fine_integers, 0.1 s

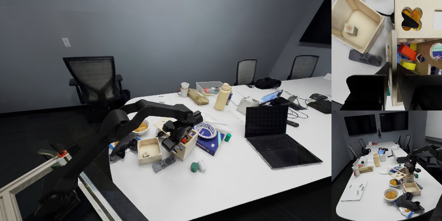R 468 -150 122, 14 22 -97, 99 -12 11, 7. Camera 88 -341 643, 67 46 -59, 59 -81 3
46782,-14965,12228,-22646,-20310,-3867,723

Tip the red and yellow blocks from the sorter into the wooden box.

46781,-14961,11979,-22616,-20300,-3733,0
